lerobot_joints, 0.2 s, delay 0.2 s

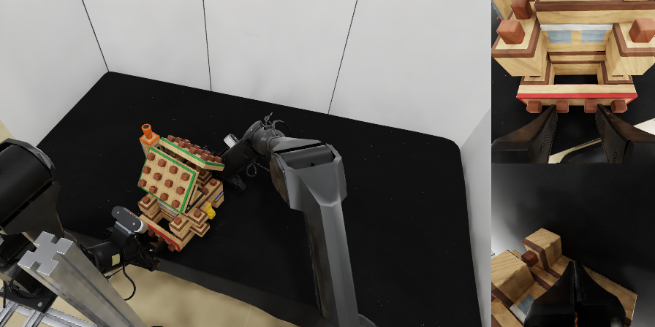R joints 35 139 -94 50 50 9, 330 71 23, -19 60 -78, -20 -80 -57, 0. L joints -98 116 -12 -74 -51 -11, 135 127 19, 70 -19 -69, -26 -97 0, 45. Camera -133 -193 736, 60 20 -77, 32 -95 0
{"right_j1.pos": 35.4, "right_j2.pos": 138.9, "right_j3.pos": -94.4, "right_j4.pos": 49.7, "right_j5.pos": 50.1, "right_j6.pos": 8.7, "right_grip.pos": 0, "left_j1.pos": -98.0, "left_j2.pos": 116.1, "left_j3.pos": -11.6, "left_j4.pos": -74.4, "left_j5.pos": -51.4, "left_j6.pos": -11.1, "left_grip.pos": 44}

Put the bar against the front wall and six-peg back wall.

{"right_j1.pos": 36.5, "right_j2.pos": 142.0, "right_j3.pos": -99.3, "right_j4.pos": 48.1, "right_j5.pos": 61.1, "right_j6.pos": 9.8, "right_grip.pos": 0, "left_j1.pos": -99.9, "left_j2.pos": 116.1, "left_j3.pos": -11.8, "left_j4.pos": -76.8, "left_j5.pos": -53.5, "left_j6.pos": -11.7, "left_grip.pos": 0}
